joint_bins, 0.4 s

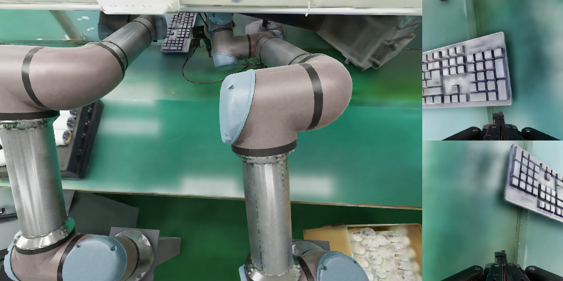R joints 102 -40 70 -149 -85 94, 826 74 78, 46 18 -87, 87 13 48, 1. L joints 88 -39 64 -134 -100 -82, 871 327 77, 33 -18 -92, -92 15 -36, 1. Camera 78 -1 768, 40 5 -91, 6 -100 -3

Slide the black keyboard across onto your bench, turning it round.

132 164 59 157 128 162 0 129 148 90 146 124 116 0
